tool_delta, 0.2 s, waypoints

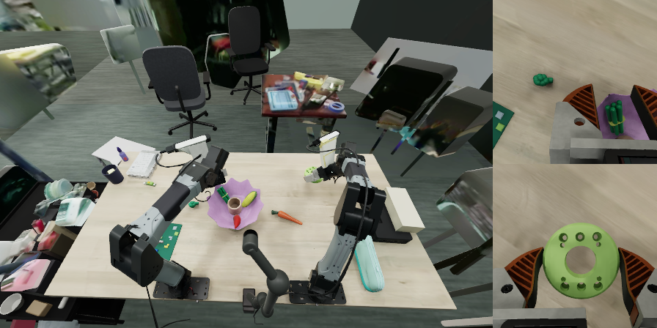R 319 761 593, -34 82 47, 84 3 55, 91. L -155 652 490, -16 79 59, 94 -6 33, 48. Camera 877, -1 75 66, 100 1 0

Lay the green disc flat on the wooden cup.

R517455475502503493495 L505483501491499517501
